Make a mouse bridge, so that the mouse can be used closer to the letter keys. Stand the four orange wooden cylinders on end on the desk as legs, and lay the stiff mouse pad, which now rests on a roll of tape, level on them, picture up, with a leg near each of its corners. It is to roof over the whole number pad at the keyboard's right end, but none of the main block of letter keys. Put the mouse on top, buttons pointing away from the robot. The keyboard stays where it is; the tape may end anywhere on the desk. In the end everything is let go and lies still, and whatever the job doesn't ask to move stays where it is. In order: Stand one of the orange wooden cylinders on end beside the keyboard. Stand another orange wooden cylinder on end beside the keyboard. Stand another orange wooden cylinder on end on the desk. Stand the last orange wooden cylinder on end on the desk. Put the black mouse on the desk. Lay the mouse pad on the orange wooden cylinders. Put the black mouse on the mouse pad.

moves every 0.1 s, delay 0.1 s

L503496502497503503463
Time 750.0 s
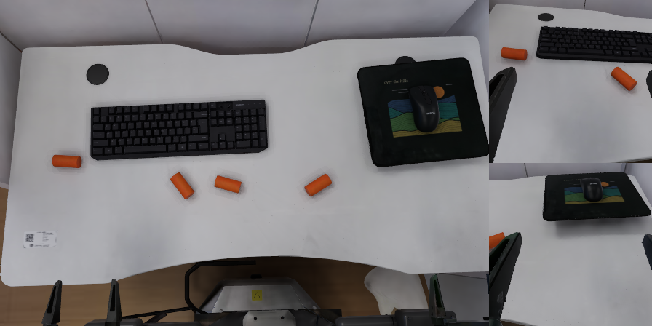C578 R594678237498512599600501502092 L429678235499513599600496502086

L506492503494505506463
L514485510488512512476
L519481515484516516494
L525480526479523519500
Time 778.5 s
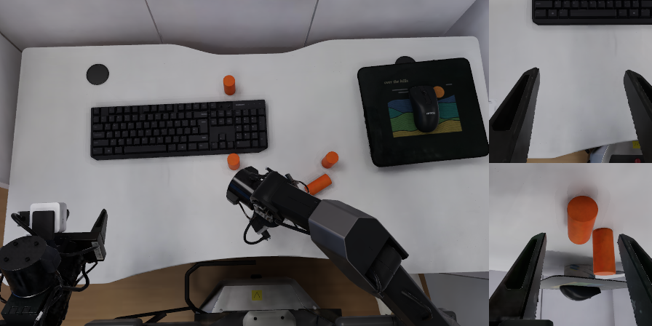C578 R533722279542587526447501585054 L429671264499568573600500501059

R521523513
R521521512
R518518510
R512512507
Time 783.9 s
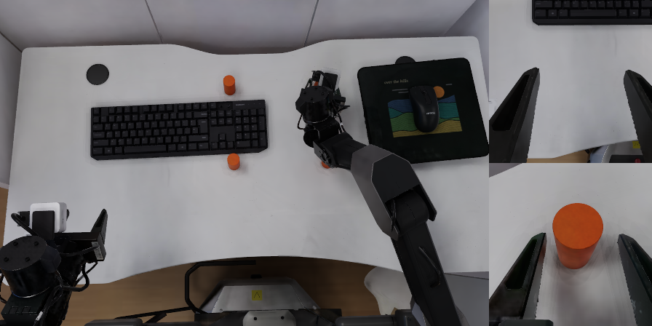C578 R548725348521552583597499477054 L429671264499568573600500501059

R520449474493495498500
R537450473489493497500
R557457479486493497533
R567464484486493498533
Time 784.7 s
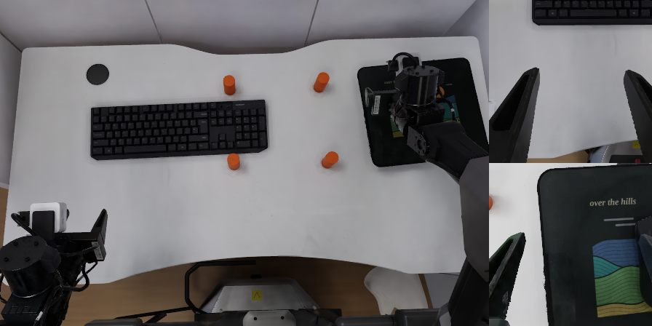C578 R585701334503577564600494503087 L429671264499568573600500501059

R559487495494495504500
R551493496496498504500
R531501497497499503500
R516508498
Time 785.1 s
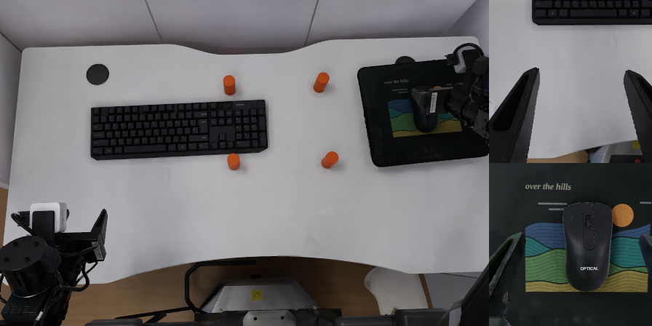C578 R605698332495581558600500508087 L429671264499568573600500501059

R505507499
hold
R499498500
R499498500
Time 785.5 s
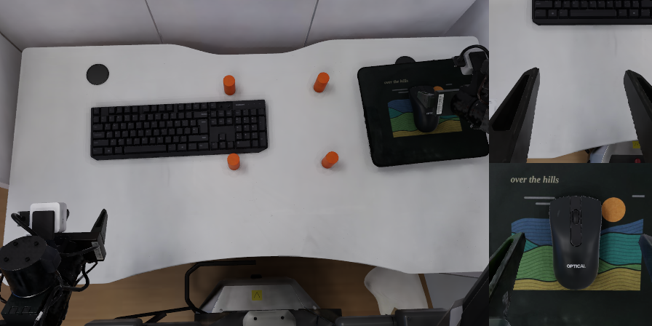C578 R605700332495582557600500509087 L429671264499568573600500501059

R499498500
R499498500
hold
R499508499
R499516498
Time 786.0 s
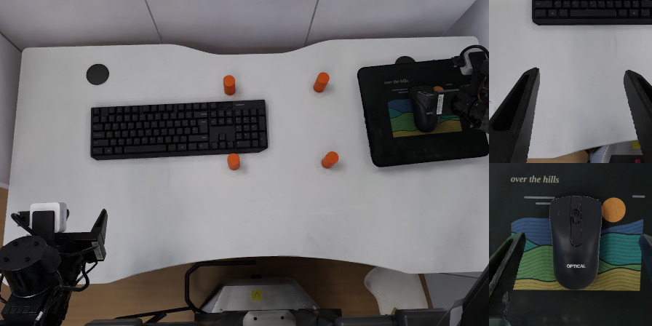C578 R605700332495581558600500509087 L429671264499568573600500501059

R499529496499501500500
R499537495
R500538494498502500500
R500533494
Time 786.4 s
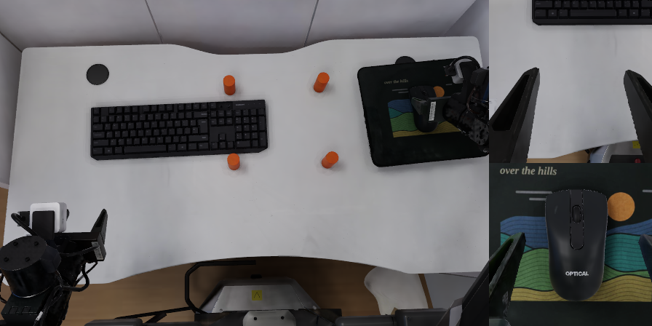C578 R606713331496582558600500508087 L429671264499568573600500501059

R499521497
R499515498
R499508499500501500460
R499505499500501500460
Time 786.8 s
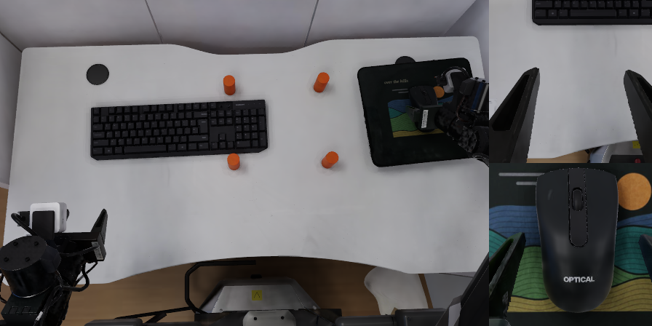C578 R606718330496582558600500507065 L429671264499568573600500501059

R499502500500500500468
R499501500500500500486
R500501500499501500486
R500501500499501500486
